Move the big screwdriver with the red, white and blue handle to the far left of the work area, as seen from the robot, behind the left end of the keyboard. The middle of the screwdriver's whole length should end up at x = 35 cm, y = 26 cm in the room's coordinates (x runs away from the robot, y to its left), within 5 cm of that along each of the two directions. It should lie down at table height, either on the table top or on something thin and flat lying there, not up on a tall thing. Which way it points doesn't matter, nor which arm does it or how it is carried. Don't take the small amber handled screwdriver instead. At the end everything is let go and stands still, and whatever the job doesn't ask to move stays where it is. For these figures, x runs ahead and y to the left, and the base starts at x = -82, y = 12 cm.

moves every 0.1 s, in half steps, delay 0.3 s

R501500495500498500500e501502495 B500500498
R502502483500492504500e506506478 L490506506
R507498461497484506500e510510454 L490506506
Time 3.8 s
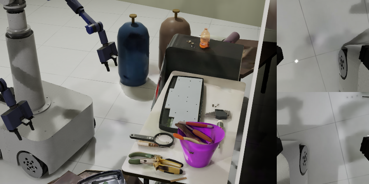C532 R358828669530594485450502413083e264724715 L457832848526595483448498414082e373723905 E500540

R515492438495476507500e515512431 L494504506
R517486418495468512500e522512411 L494504506
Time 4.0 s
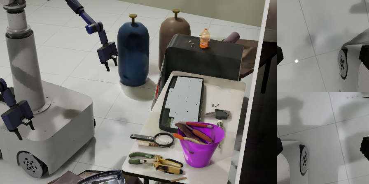C532 R358828667530594485452501412083e264725713 L457832848526595483448498415082e373723904 E500540

R522474395494462513500e528508391 L495504503
R526458374492460514500e534500376 L495504503
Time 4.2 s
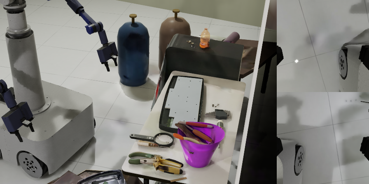C532 R360827660529595486461498408083e266726706 L457832848526595483448498415082e373723904 E500540

R525442358490458515500e539490366 L493506504
R523424350491456517500e541476360 L493504504
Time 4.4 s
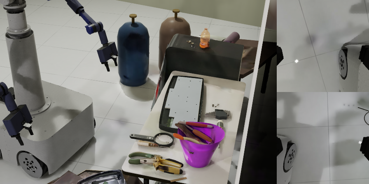C532 R363824649527596487476494403083e268727694 L457832848526595483448498415082e373723904 E500540

R521404342491454517500e543462356 L493504504
R518382337489456516500e542446359 L493504504
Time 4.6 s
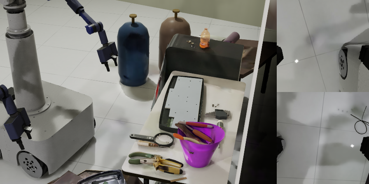C532 R365818634523596487493489401083e272726680 L457832848526595483448498415082e373723904 E500540

R511364341491458517500e539432366 L496504505
R505350351493460516500e536422376 L494504506
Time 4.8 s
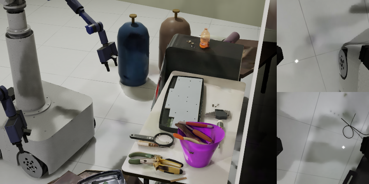C532 R368808617519597488513485402083e277722664 L457832848526595483448498415082e373723904 E500540

R499338364492464514500e527412389 L493504504
R490332376494466513500e521406402 L493504504
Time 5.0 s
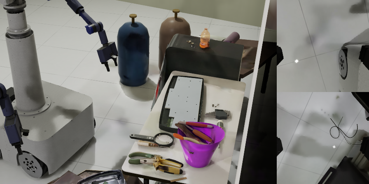C532 R369793599515598487530483406083e281715649 L457832848526595483448498415082e373723904 E500540

R483336396496470509500e514408417 L495504503
R480346414495474508500e508412435 L493504504
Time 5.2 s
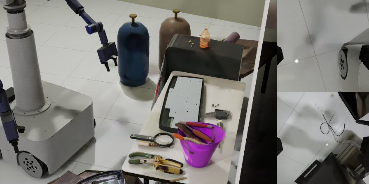C532 R369776584511598485545482413083e285705637 L457832848526595483448498415082e373723904 E500540

R478366434497480506500e505422449 L493504504
R480390454499484505500e503436461 L493504504
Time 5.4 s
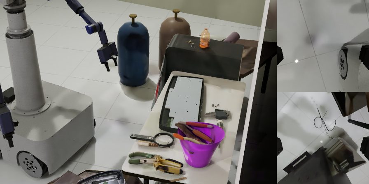C532 R367758572509598485556482419083e286695628 L457832848526595483448498415082e373723904 E500540

R483420471500488504500e502454476 L494504506
R489456486501494502500e501474486 L496504505
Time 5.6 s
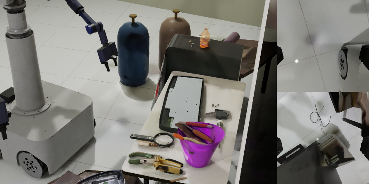C532 R365743565508598483563482425083e287687622 L457832848526595483448498415082e373723904 E500540

R496488498e500492496 L497504502
L497504502
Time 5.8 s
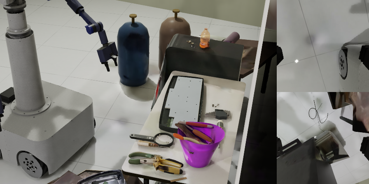C532 R363733561507598483567483428083e287681619 L457832848526595483448498415082e373723904 E500540

R498504504 L497502502
R498504504 L497502502
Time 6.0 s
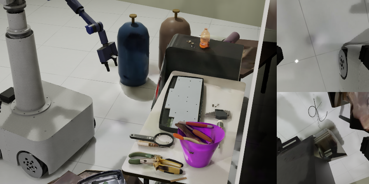C532 R363731560507598483568482429083e287679618 L457832848526595483448498415082e373723904 E500540

R499504503 L495502503
R499504503 L495502503
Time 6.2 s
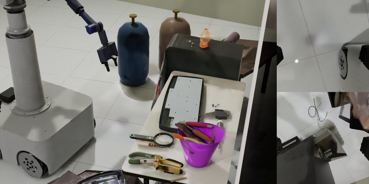C532 R363731560507598483568483429083e287679617 L457832848526595483448498415082e373723904 E500540

R499502503 L495504503
L497502502
hold
L497504502
L497504502
L497502502
L497502502
L497502502
L495502503 B505501505
L495502503 B510501511
L498504504 B514502516
L498504504 B518502518
L495502503 B519503520
L497502502 B519503521
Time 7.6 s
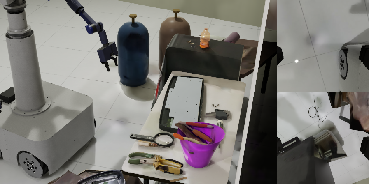C532 R366731560507598483569483429083e290679616 L458832848526595483449498414082e374723904 E500540

L496502502 B519504521
L496502502 B519504521
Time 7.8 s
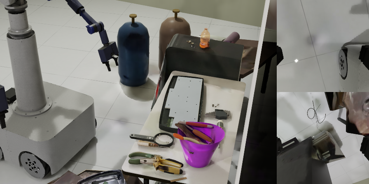C532 R373731559508598483570483431083e295679615 L459832850526595483450498413082e374723904 E500540

L495502503 B519504521
L496502505 B519503521
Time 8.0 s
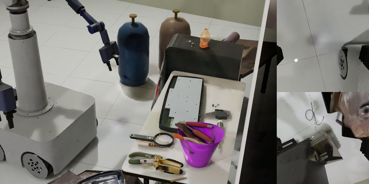C532 R380731559508598484571483432083e301679613 L460832851527595484452498412082e374723904 E500540

L496504504 B519503521
L496504502 B519503521
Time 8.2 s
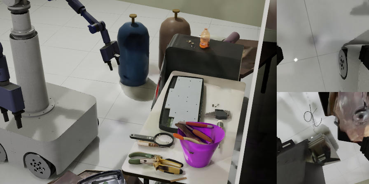C532 R387731559508598484573483433083e307679611 L462832853527595484454498411082e374723903 E500540

L496502502 B519503521
L496502502 B519503521
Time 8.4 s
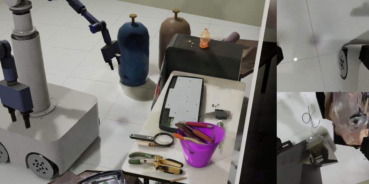C532 R394731559509598484574483435083e313679610 L463832854527595485456498410082e375723903 E500540

L496502502 B519503521
L497502503 B519503521
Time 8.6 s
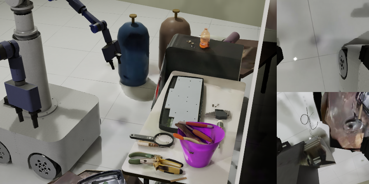C532 R401731559509598484575483436083e319679608 L464832856528595485458498409082e375723903 E500540

L495502504 B519504521
L494502502 B519504521
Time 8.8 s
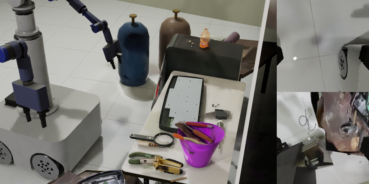C532 R408731560509598484576483438083e326679607 L465832857528595486459498409082e375723903 E500540

L496504501 B519504521
L496504501 B519503521
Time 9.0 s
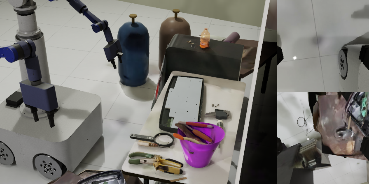C532 R415731560510598484578483439083e332679606 L466832859528595487461498408082e375723903 E500540

L496502501 B519503521
L496502501 B519503521
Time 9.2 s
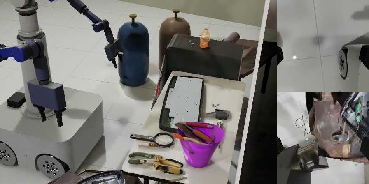C532 R423731561510598485579483441083e338679605 L467832861528595487463498407082e375723902 E500540

L495502504 B519503521
L494502502 B519503521
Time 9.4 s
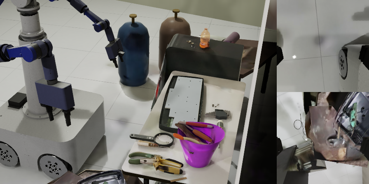C532 R430731562510598485580483443083e344679604 L468832862529595488465498406082e376723902 E500540

L496504501 B519503521
L496504501 B519503521
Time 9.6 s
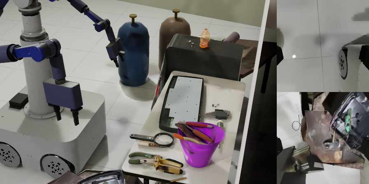C532 R437731563511598485581483444083e350679604 L469832864529595488467498406082e376723902 E500540

L495502504 B519503521
L495502504 B519503521
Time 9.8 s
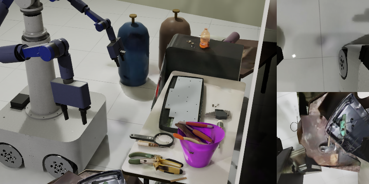C532 R444731564511598485582483446083e357679603 L470832866529595489469498405082e376723902 E500540

L494502502 B519503521
L496502501 B519503521
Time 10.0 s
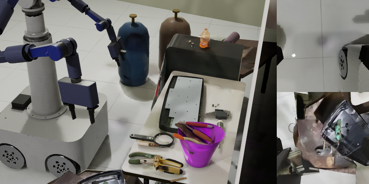C532 R451731565511598485583483448083e363679602 L471832867529595489471498404082e376723902 E500540

L496504501 B519503521
L496502501 B519503521
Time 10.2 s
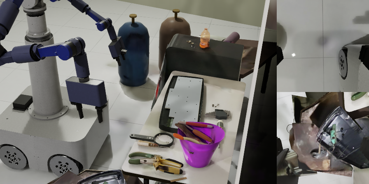C532 R458731567511598486584483449083e369679602 L472832869530595490473498404082e377723902 E500540

L496502501 B519503521
L494502501 B519503521
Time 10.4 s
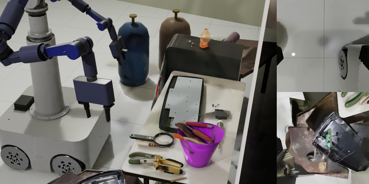C532 R465731568512598486585483451083e375679602 L473832871530595491474498403082e377723901 E500540

L495502503 B519503521
L497504503 B519503521
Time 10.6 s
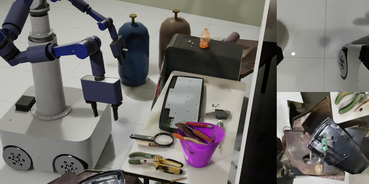C532 R472731570512598486586483453083e382679602 L474832873530595491476498403082e377723901 E500540

L496504501 B519503521
L496502501 B519503521
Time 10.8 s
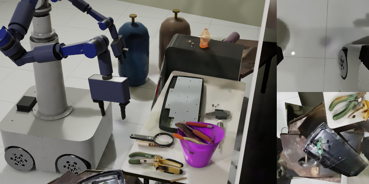C532 R478731572512598486587483454083e388679602 L475832874530595492478498402082e377723901 E500540

L494502501 B519503522
L494502501 B520503522
